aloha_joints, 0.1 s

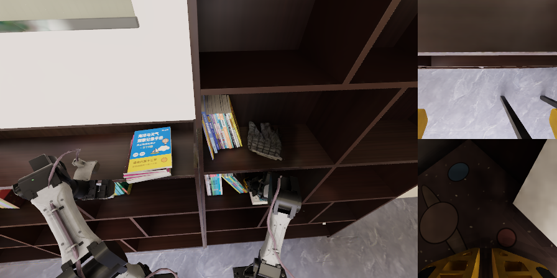R joints -19 128 55 23 -36 61, 454 -270 68, 69 40 -61, -58 -20 -79, 8. L joints 40 90 109 -89 17 37, 271 385 411, 43 -1 -90, 0 -100 2, 94. Camera -65 -19 993, 70 -4 -71, -7 -100 -1
[0.702, 1.575, 1.895, -1.549, 0.302, 0.647, 1.00, -0.336, 2.230, 0.958, 0.397, -0.636, 1.066, 0.09]

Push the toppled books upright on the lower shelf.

[0.702, 1.575, 1.895, -1.549, 0.302, 0.647, 1.00, -0.340, 2.227, 1.009, 0.281, -0.535, 0.936, 0.03]
